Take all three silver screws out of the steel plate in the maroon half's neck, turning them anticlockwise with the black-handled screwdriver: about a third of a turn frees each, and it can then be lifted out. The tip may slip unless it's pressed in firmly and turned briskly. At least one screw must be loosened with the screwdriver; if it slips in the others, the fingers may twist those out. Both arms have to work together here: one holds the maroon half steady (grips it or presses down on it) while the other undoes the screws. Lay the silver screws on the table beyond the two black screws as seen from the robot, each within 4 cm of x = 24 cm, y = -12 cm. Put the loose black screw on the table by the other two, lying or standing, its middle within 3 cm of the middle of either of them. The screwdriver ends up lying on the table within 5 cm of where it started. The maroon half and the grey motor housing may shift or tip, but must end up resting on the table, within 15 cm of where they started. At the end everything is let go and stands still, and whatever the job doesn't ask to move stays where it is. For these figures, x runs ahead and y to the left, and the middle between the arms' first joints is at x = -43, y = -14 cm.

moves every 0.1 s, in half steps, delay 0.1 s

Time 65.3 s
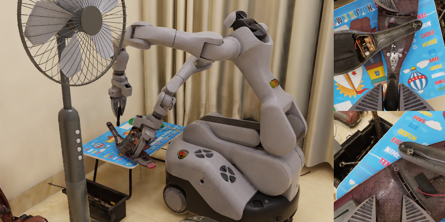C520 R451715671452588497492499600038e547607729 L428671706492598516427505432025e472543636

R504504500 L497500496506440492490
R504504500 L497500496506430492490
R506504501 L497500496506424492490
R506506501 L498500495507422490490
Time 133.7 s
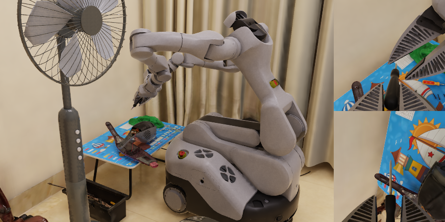C520 R450664735432570477573566482039e592620763 L454658723457566561589522540024e470547607

R492508494
R494506495
R495502496499500502461
R499500497500498500461
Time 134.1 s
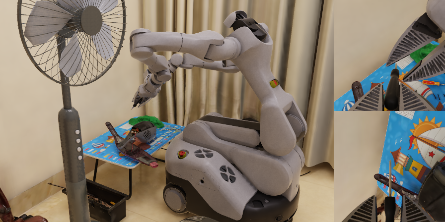C520 R449665735432569477573566482029e592621762 L454658723457566561589522540024e470547607

R502502496498498499480
R501500498500500500486e498506495
R499500497500500500486
R499500497500500500486
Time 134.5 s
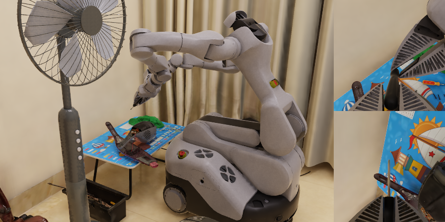C520 R449666735432569476573566482015e591621762 L454658723457566561589522540024e470547607

hold
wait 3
R501500498500500500514
R501500498500500500513
R500500500500500500512
